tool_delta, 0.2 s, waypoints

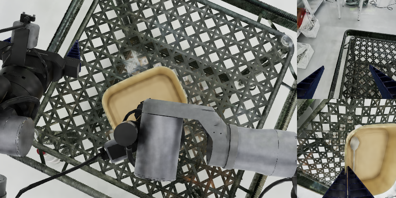R 15 980 118, -7 99 14, -41 -16 90, 4. L -201 911 294, 21 57 79, 97 -2 -24, 103. Camera 1118, 0 98 18, 100 0 0

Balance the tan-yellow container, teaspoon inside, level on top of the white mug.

R506504499500500499496
